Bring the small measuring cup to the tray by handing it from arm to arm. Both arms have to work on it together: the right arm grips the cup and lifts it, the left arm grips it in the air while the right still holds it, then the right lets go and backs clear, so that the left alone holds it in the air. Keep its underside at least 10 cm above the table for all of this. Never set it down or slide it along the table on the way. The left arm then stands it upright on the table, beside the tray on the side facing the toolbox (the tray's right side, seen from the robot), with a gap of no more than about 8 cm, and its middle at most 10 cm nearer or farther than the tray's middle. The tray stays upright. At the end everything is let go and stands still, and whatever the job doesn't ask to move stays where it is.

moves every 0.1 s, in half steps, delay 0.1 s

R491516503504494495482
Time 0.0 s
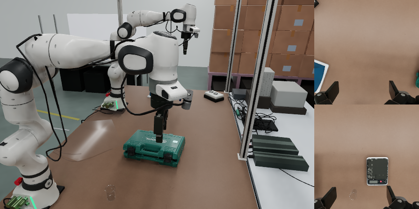C524 R503608417499600496481496402090e388553443 L555587677496600494490494401090e446543693

R479532508506486489482
R465550510509482484484
R458556512510480482495
R460560512510478482500
R462560513510478482500
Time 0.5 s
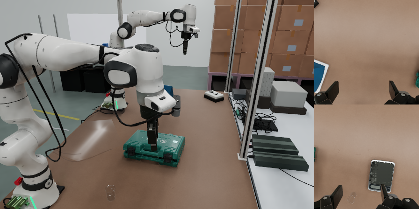C524 R497618420509600503496504400072e376550445 L555587677496600494490494401090e446543693

R463556515513478481500
R462556513513480481500
R461556510510480482500
R462556515510478482500
R465556516511478480500
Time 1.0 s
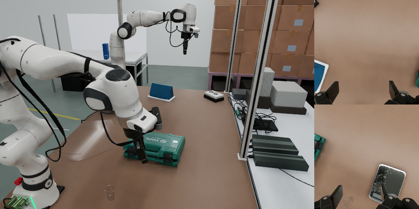C524 R486634423523596517520513403072e361549448 L555587677496600494490494401090e446543693

R464556513511478480500
R462556513510478482500
R463554515512478483500
R464554513513480481500
R464554513511480480500
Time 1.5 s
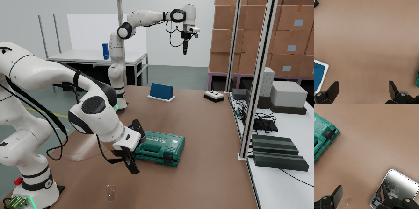C524 R477647426532590531539517410072e354549447 L555587677496600494490494401090e446543693

R463554515511478480500
R463552515510478482500
R465554512512478483500
R465554512510478482500
R467556512513478481500
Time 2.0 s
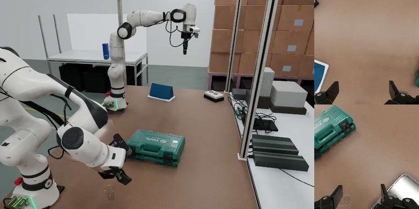C524 R466663430538579548562517423072e352550443 L555587677496600494490494401090e446543693

R464554513513480481500
R465554512512480483500
R465554512510478482500
R466554514510478482500
R467554512512478483500
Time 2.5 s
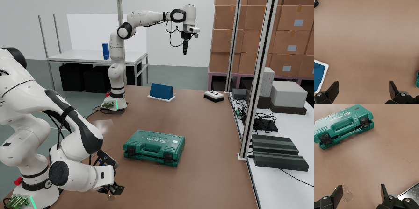C524 R456677434538568563578513439072e362550438 L555587677496600494490494401090e446543693

R465554512512478483500
R467554510510478482500
R467556510510478482500
R468550513512480483500
R482532505508488490500
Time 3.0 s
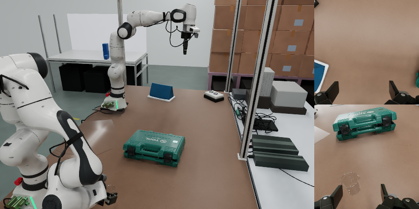C524 R446691438533556576590505457072e380552435 L555587677496600494490494401090e446543693

R487524502505492491500
R488518504503492490500
R481528506504492493500
R484526503504494495500
R497510503503496497500
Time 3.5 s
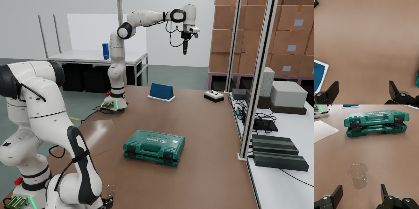C524 R442698439531551580593501464072e393557433 L555587677496600494490494401090e446543693

R496508501
R494510500
R492514504
R492512504
R493512502
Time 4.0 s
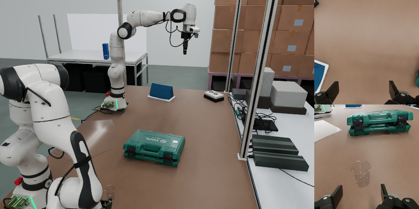C524 R440700439531550581593501464072e396558431 L555587677496600494490494401090e446543693

R491510501
R496504501
hold
hold
hold
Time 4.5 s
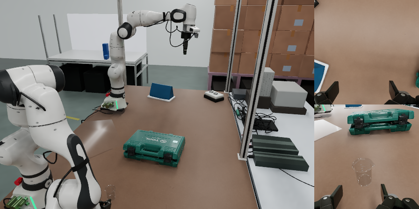C524 R439702439531550581593500464072e394559427 L555587677496600494490494401090e446543693

hold
hold
R504508514
R508516526
R514526540
R515528543
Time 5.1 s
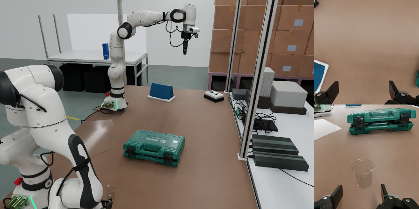C524 R441704444530550581593501464072e394559425 L555587677496600494490494401090e446543693

R512520529
R510514522
R512512523
R510516527
R508514521
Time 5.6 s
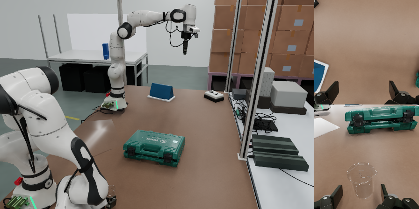C524 R443708451530550581593501465072e392561419 L555587677496600494490494401090e446543693

R507508511
R505506510
R504508512
R506508515
R506508513
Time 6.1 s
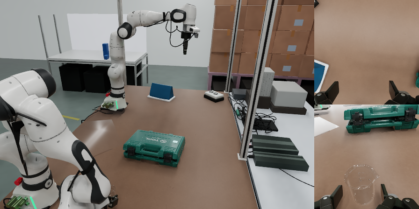C524 R444710454531550581593501464072e392563415 L555587677496600494490494401090e446543693

R506506513
R504504508501500498460
R503502503501500498460
R500500500500500500460
R499500502500500500460
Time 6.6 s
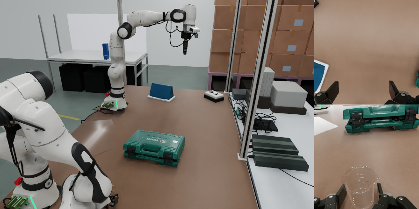C524 R445711455531550581593500464054e391564411 L555587677496600494490494401090e446543693

R501500504500500500460
R501500503500500500460
R502500501500500500460
R502500501500500500460
hold
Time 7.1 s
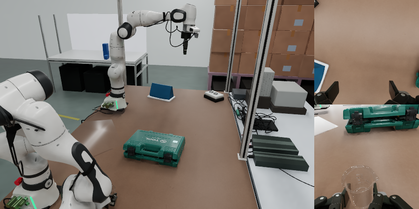C524 R445711456531550581593500464044e390563413 L555587677496600494490494401090e446543692

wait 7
R503482505 L491508482499494502482
R503462509 L482516465499488504482
R506438515 L476522450498486506485
R503428516 L476520452497484503500
R504442514 L480516464497488503500
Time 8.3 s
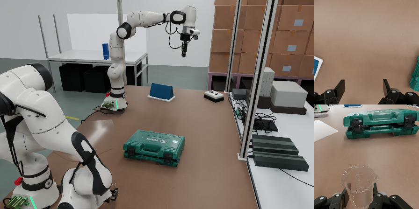C524 R447701458531550581593500464044e387558423 L551591669494600492500492400071e445543691

R505444516 L480516466499488504500
R508440521 L481518462499486504500
R507436523 L482518458497488503500
R509440530 L478522453497486503500
R513444536 L473522449498482506500
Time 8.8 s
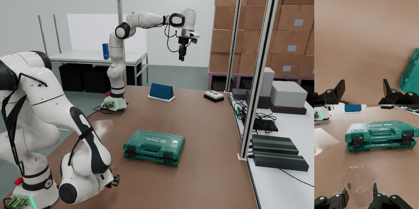C524 R449686464531550581593500464044e379551444 L546595659491599490512491401071e444543690

R511464525 L481516462499488504500
R512468527 L483518463497488503500
R515466537 L477522455496482505500
R523460552 L468530437498480506500
R524464556 L469528435498480506500
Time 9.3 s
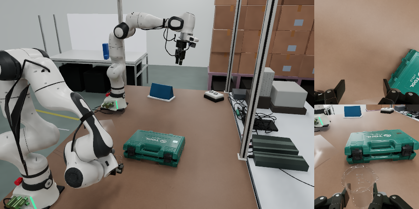C524 R454675473531550581593500464044e372550458 L540601646488598487527490404071e442542689

R524474556 L471524442496480505500
R526480555 L470526444496480505500
R529486558 L469526441496480505500
R531490561 L467526439496480507500
R529492558 L471526442496480505500
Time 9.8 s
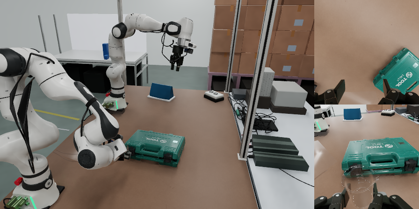C524 R460671487531550581594500465044e367550466 L532607633486597482543490410071e441542688

R529492558 L471528442498482506500
R531494559 L469528439498482506500
R531494559 L471526442496480507500
R532494557 L473528441496480505500
R531492559 L471528440498480506500
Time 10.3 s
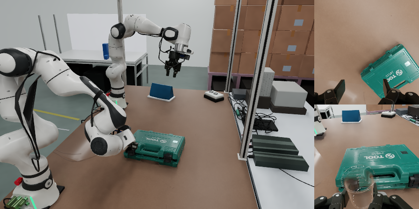C524 R469668504531550581593500465044e368550466 L524614616483596476561491421071e440542686

R533492559 L470526438498480506500
R531494559 L471526440496480507500
R532494557 L472528443496480505500
R532494557 L471528440496480505500
R533492559 L470526438496480505500
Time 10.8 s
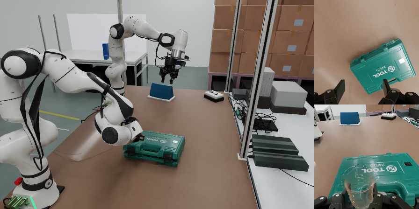C524 R477666520531550581593500464044e375551461 L516621600483594471575493434071e440543684

R531494559 L471528440498480508500
R531494559 L472528443498480506500
R534494557 L471528440496480505500
R533494559 L471526440496480505500
R534494557 L471528442496480507500
